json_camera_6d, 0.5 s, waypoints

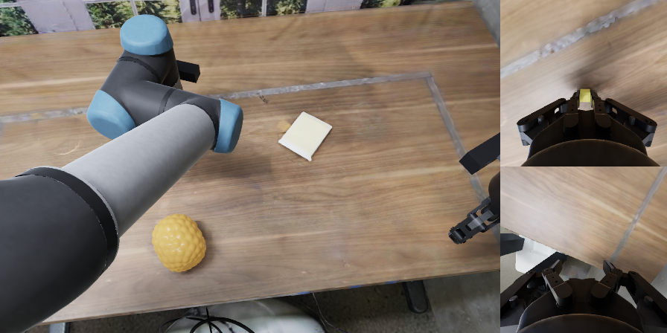R 369 93 647, -1 48 88, 86 -45 25, 85. L -163 -67 865, 0 48 88, 96 24 -13, 20. Camera 756, 1 -48 -88
{"right": {"position": [0.369, 0.093, 0.647], "rotation": [-0.514, -0.755, 0.406, 0.858, -0.450, 0.249], "gripper": 0.085}, "left": {"position": [-0.163, -0.067, 0.865], "rotation": [0.276, -0.843, 0.462, 0.961, 0.244, -0.128], "gripper": 0.020}}

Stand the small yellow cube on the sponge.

{"right": {"position": [0.369, 0.093, 0.647], "rotation": [-0.514, -0.755, 0.407, 0.858, -0.450, 0.249], "gripper": 0.085}, "left": {"position": [-0.162, -0.086, 0.829], "rotation": [0.276, -0.843, 0.462, 0.961, 0.244, -0.128], "gripper": 0.000}}
